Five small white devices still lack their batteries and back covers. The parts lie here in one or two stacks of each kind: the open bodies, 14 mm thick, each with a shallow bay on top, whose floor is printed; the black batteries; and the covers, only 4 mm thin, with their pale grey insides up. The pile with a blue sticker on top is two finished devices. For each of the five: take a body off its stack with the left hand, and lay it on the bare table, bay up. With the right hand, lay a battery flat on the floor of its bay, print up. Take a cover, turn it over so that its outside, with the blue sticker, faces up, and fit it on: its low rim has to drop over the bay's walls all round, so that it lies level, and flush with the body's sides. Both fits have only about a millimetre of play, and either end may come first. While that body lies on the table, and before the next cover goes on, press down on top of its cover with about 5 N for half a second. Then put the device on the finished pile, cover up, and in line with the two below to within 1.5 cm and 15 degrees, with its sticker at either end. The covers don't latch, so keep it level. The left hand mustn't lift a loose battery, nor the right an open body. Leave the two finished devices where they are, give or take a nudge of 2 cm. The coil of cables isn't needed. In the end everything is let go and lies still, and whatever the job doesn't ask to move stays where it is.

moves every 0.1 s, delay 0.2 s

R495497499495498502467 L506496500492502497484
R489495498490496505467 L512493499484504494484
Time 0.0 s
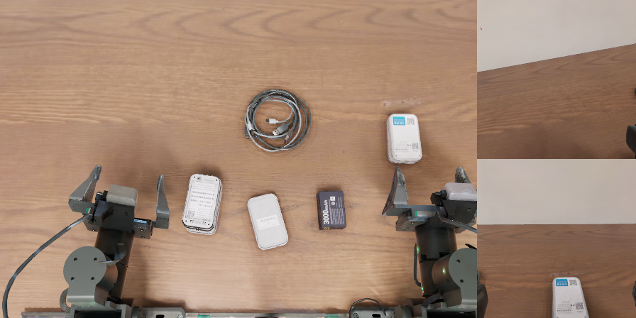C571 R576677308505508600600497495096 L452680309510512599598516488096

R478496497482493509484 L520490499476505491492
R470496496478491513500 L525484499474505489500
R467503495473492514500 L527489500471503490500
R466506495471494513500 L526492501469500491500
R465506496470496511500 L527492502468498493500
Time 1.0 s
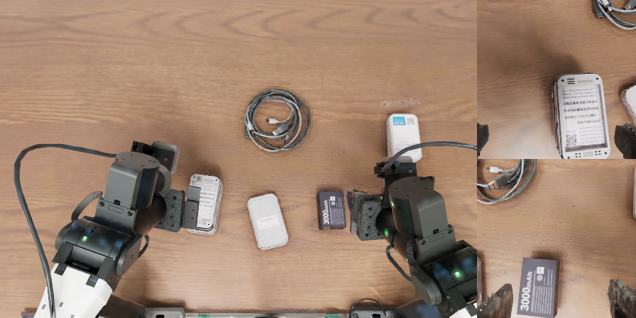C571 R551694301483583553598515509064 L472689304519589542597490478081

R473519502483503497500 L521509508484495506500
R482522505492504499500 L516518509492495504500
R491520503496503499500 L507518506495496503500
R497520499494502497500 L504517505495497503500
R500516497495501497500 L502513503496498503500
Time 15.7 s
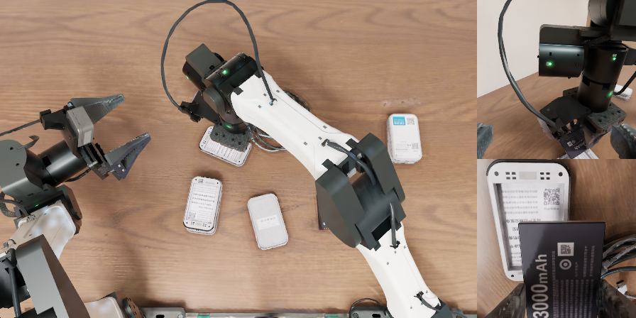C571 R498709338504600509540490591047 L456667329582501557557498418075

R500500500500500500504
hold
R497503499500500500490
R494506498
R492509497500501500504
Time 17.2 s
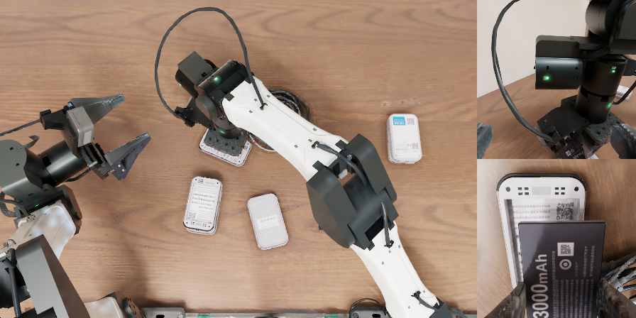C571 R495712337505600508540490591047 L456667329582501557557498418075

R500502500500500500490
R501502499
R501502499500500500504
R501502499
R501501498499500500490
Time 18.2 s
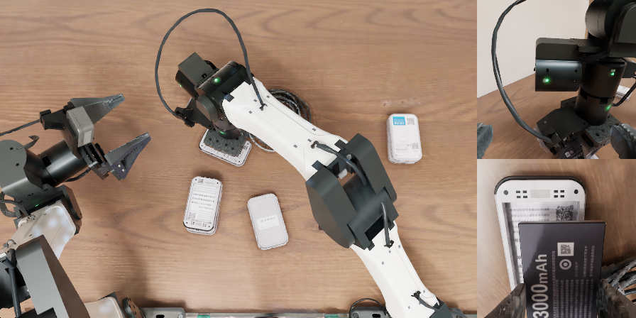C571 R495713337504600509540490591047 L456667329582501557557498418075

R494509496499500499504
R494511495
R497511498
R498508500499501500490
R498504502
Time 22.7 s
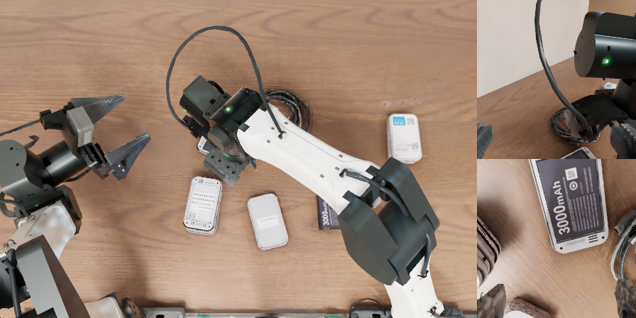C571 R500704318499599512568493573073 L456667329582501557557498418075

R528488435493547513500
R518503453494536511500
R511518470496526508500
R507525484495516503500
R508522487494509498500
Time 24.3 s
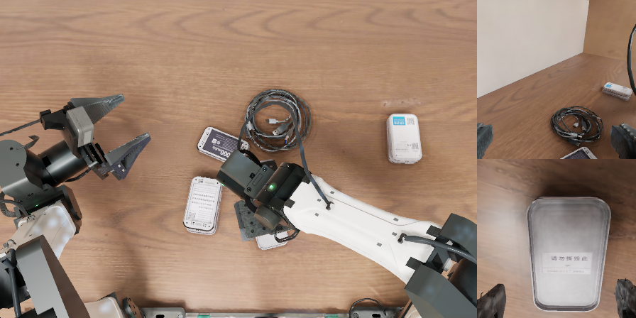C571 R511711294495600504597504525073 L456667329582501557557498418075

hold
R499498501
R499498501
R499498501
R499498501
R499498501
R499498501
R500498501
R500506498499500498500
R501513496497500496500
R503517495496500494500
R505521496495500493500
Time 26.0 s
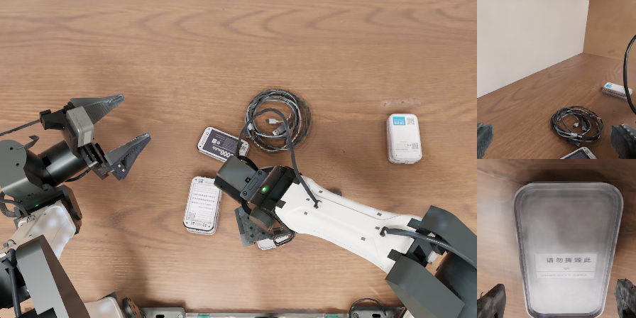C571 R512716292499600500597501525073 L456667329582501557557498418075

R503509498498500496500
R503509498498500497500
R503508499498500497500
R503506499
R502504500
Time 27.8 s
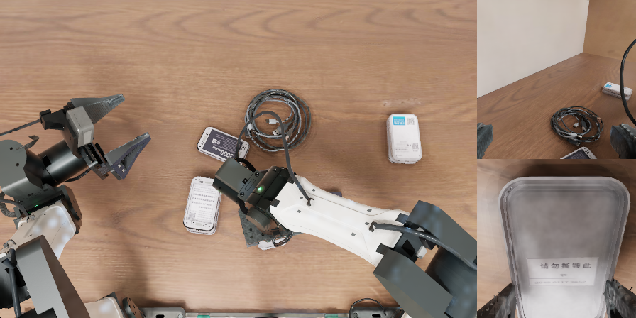C571 R512718292501600498597499525059 L456667329582501557557498418075

hold
R497492502502500503500
R495485503504500505500
R493477505506500507500
R492468506507500510500
R509467507506500509500
R527470507504500506500
R540480506502500503500
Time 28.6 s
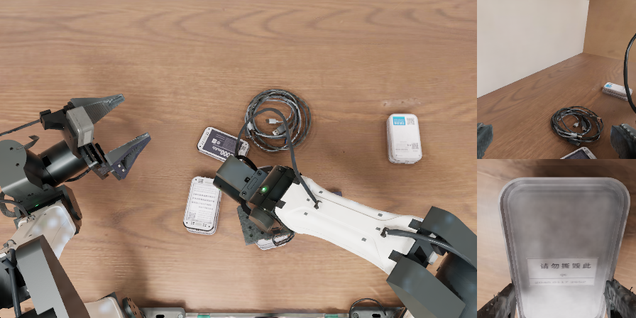C571 R511712293495600503597504525059 L456667329582501557557498418075

R545490503
R530496499
R516498496500496500500
R507499495500496501500
R506500494
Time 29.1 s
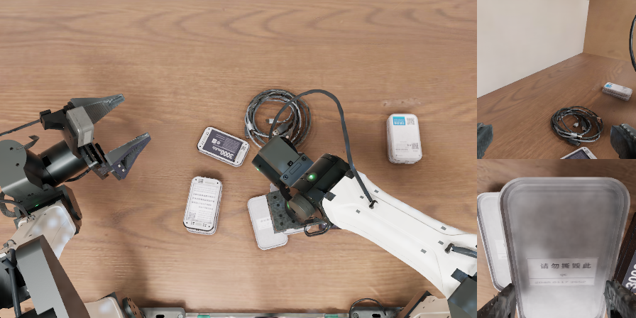C571 R523707296493600505597505523059 L456667329582501557557498418075

R506500494
R505499495
R503498498
R502499499
hold
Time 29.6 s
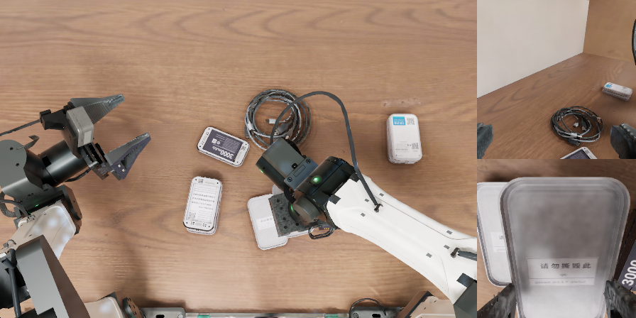C571 R524706295493600504597506525059 L456667329582501557557498418075

hold
hold
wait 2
R499494503501500511500
R498488506503499522500
R497481507505497532500
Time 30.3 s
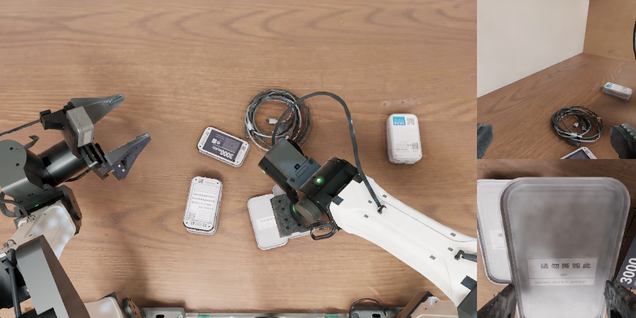C571 R525706295490599505596509525059 L456667329582501557557498418075

R494478504506493536500
R492478501508488537500
R490478499511485537500
R489477498514482536500
R488476497517480535500
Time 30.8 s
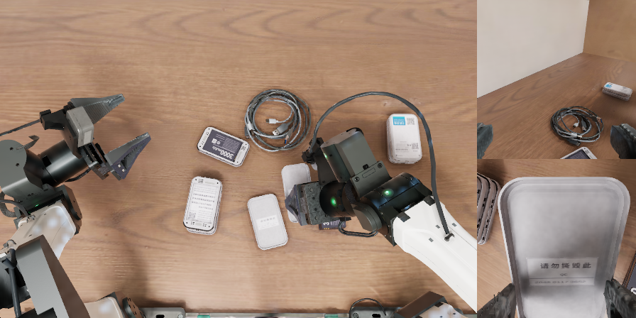C571 R526698302446582520583547531059 L456667329582501557557498418075

R488474496520478533500
R489474494522477531500
R490473494525476528500
R492474493526476526500
R493479492526476522500 L518500492500507500500
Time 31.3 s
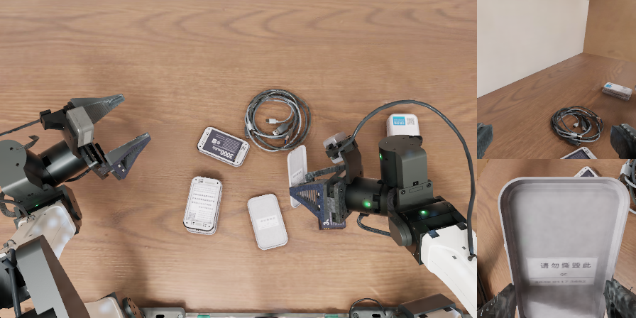C571 R524688307414543529550558564059 L456667329582501557557498418075

R495484491525476518500 L537501484500515500500
R496485492526477515500 L559501473500524500500
R497486493527477512500 L571502466500529500500
R494491493522479508500 L576502462499532500500
R491494495517481504500 L576502461498532500500
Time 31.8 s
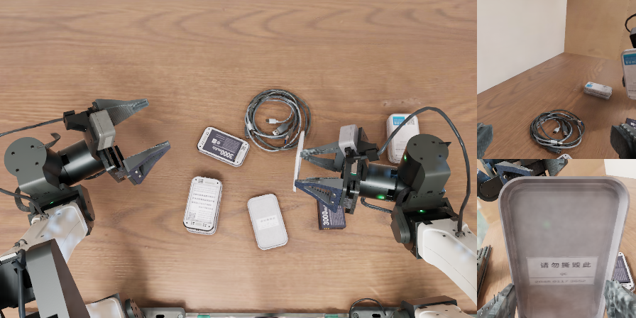C571 R523676310402506517518519596059 L472667323592500539539500408075

R484495498509487502500 L570502466499528500500
R477493501505491501500 L564501472499523500500
R481497501501494500500 L550501486500513500500
R488499505 L540500499500505500500
R494501507 L523499507
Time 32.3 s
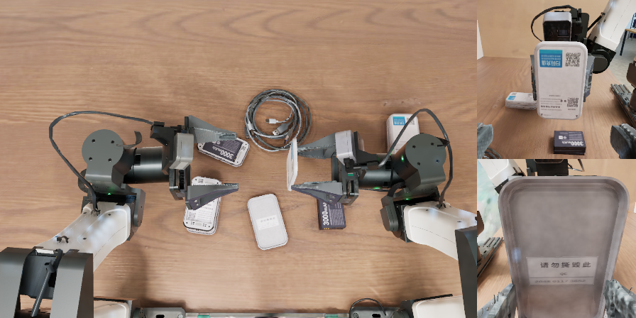C571 R518673307400501501501500600059 L502667307600501500500497400075

R495501506 L512499510503497500500
R495501506 L505499510502497500500
R495501506 L504499508
R496502505 L503498506
R498502504 L503498505
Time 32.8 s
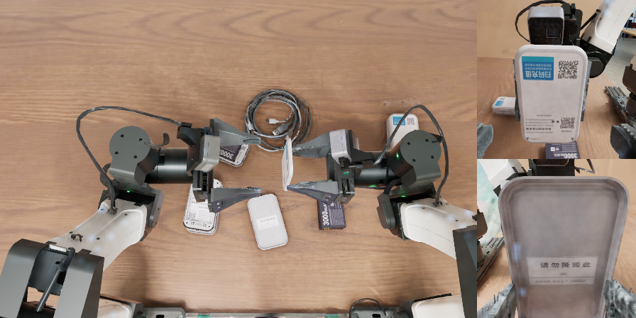C571 R517673308400501499500501600059 L507668308600501500500497400075

R499501503 L503499504
R499500502 L502500502
hold
hold
hold
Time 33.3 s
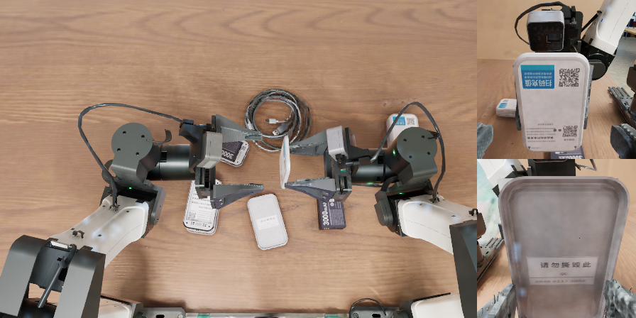C571 R516673309400501500500502600059 L507667309600501501501499400075

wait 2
L510501500499501500500
L520501501498501500500
L523501502
L520500503
L513500504499497500500
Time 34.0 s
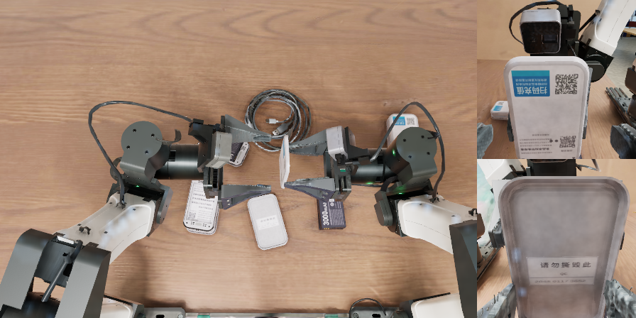C571 R516673309400501500500502600059 L513668308600501498498498400075

L507500504499497500500
L503500504
L501499503
hold
hold
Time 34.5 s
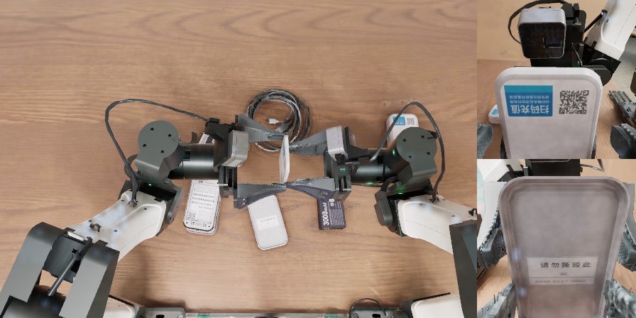C571 R516673309400501500500502600059 L516668309600501500500497400075

hold
hold
L500500500500500499478
L500500499500500499478
L500500499499500500489
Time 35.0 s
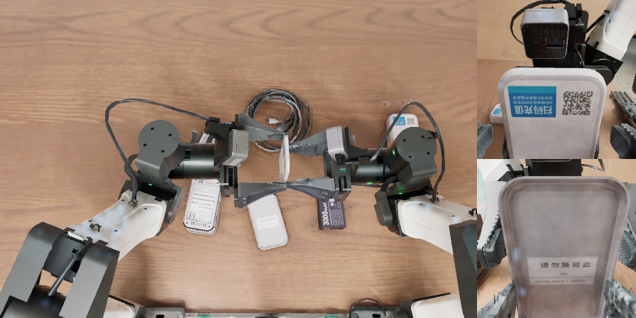C571 R516673309400501500500502600059 L516668309600501500500497400065

L500501499499500500494
L500500499499500500494
L500500499499500500495
R500500499500500500527 L500500499499500500505
R500500499500500500527
R500500500500500500515
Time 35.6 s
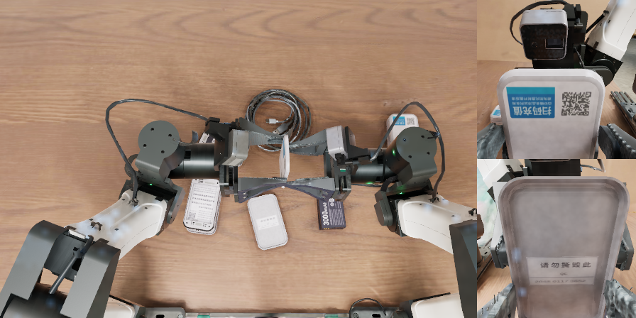C571 R516673309400501500500502600070 L516668309600501500500497400060

R501500500
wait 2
R508500507500504500500
R516500513500507500500
R527500521500512500500
R536500526500515500500
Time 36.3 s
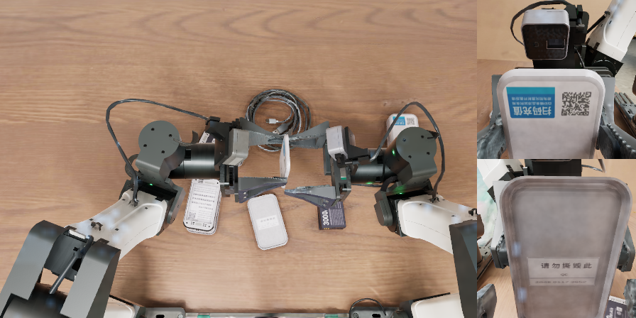C571 R518673310400501502502502600085 L517668310600501500500496400060

R531506523491519497493 L491510508502492506500
R522513518482522495493 L483519517503483511500
R517510516484525488500 L476522527511478520500
R518511518485527482500 L470525536517476527500
R520511523489525475500 L469522541523481534500
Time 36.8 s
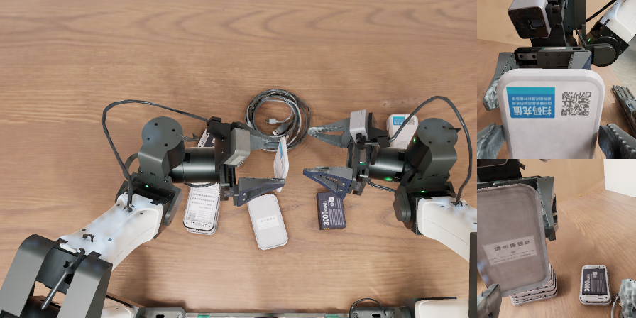C571 R527680317404512524526530592079 L513675311598515510512485402060

R521508528492523470500 L469515547527486538500
R521509528492518466500 L469513547526494541500
R520511526491514463500 L469515545523499543500
R521512526490509461500 L469519544518505544500
R522518525488507459500 L469524541513509545500
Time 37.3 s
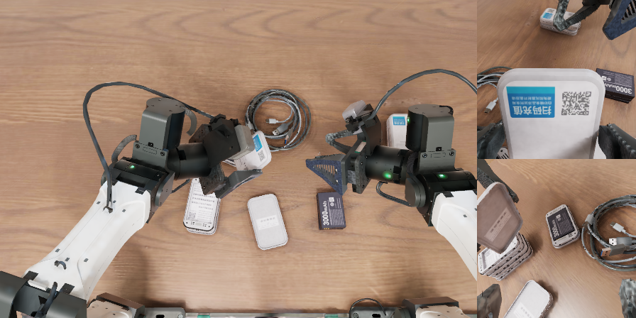C571 R534687321424556534561541568079 L502687321577558527529506405060

R523520523488503458500 L471524538509515544500
R523519522488499458500 L472522536506518542500
R523517521488495459500 L475521533503523540500
R523517521488493460500 L475521531500525538500
R521514519491491465500 L477523529498527535500
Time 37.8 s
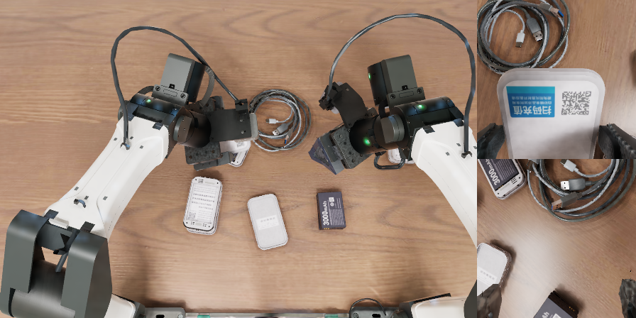C571 R539694326465593511578522559079 L491697332537591517506516401060

R519512517493491469500 L479524527496528532500
R515506512497493479500 L489529519496524524500
R510503510501496488500 L497533513497520516500
R507499506502498495500 L504529502496514510500
R504499504501498497500 L508524497496511506500
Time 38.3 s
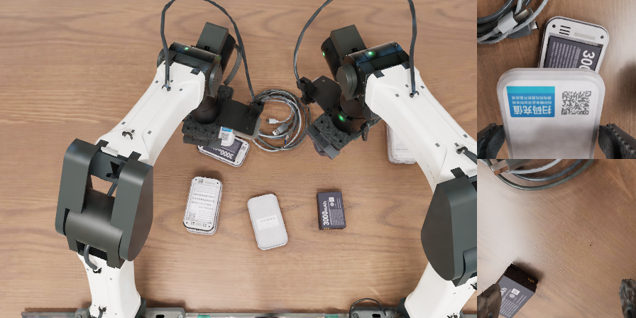C571 R544698330497600497576504565079 L485708340504600504472505404060

R502499502 L509515498497507503500
R502500502 L507511500498505501500
L504507502499503501500
L502505503
L502505503
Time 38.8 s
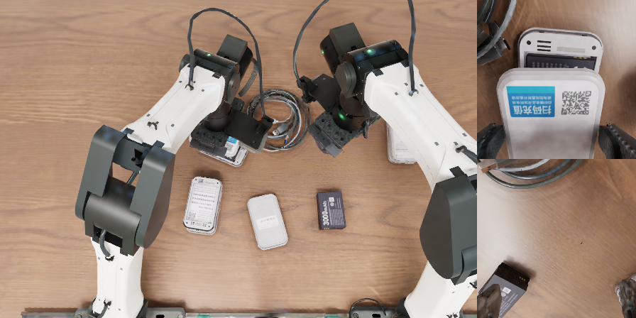C571 R545698331500600498575501566079 L488713338499600500464499407060

L502505503
L502505503
L502504502
L502501502
L501500502
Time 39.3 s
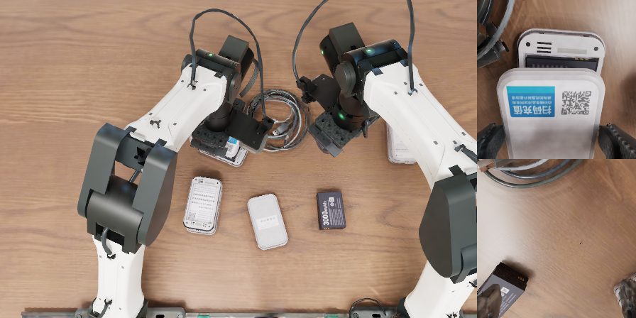C571 R545698331500600498575501566079 L488714338498600499463498407060

hold
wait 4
L504505496498502500500
L508511493497504501500
L510513492496504501500
L509512492497504501500
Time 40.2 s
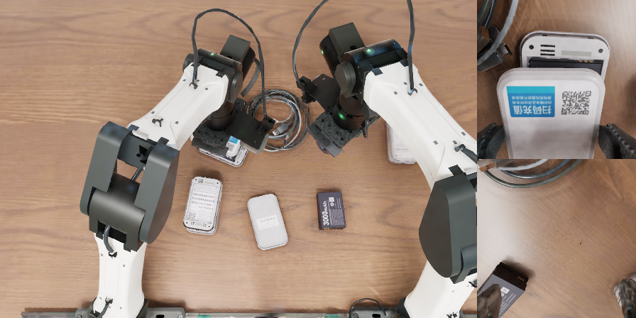C571 R545698331500600498575501566079 L489716338498600498461497408060

L505507496
L502503497
L500502497
L499502497
L499502497
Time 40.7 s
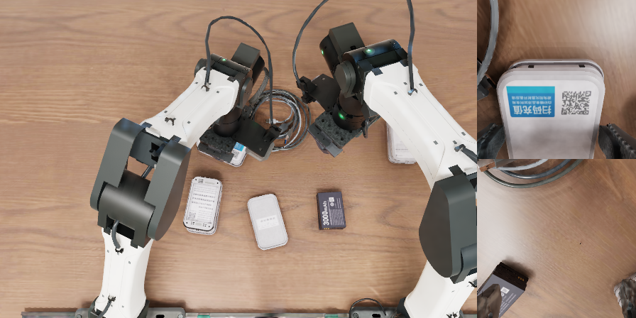C571 R545698331500600498575501566079 L491719336496600496458495409060

L499502497
L499502497
L499502497
L499502497
L499502497
L500501498
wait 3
L501498500
L501496501
L502496502501500499500
L504496504
L503497504
L503498503
L503499503
L502500503
L502500502
L502500501
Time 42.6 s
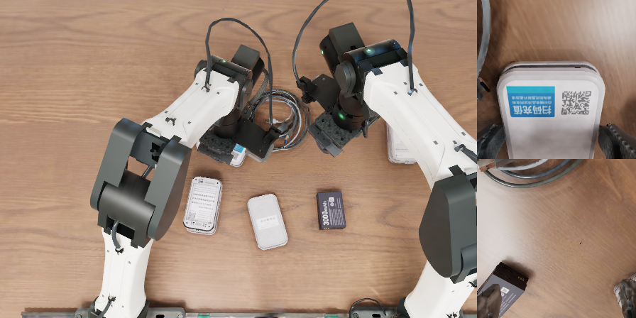C571 R545698331500600498575501566079 L491719336496600495458494410060

hold
hold
L501500501500500500514
L501500501500500500507
hold
